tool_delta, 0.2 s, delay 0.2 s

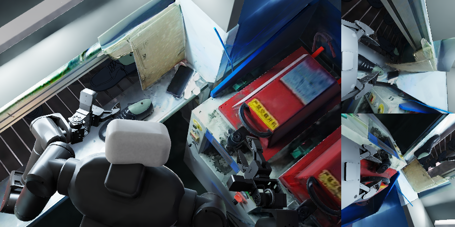R 266 1242 368, -19 47 86, 31 -80 51, 67. L -246 1288 572, 31 59 75, 92 1 -40, 92. Camera 1530, 0 93 37, 100 0 0

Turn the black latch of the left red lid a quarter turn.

R489488518500500500499
